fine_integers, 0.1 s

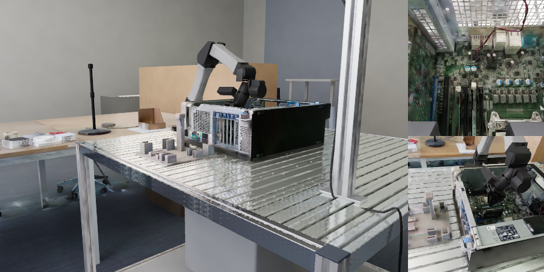R 357 158 61, 31 -48 -82, -86 -51 -3, 18. Camera 1677 -135 283, -98 12 -18, 12 99 0
35730,15787,6076,23890,-13760,7762,1784

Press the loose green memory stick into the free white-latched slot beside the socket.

35746,15770,6048,23884,-13755,7767,1648
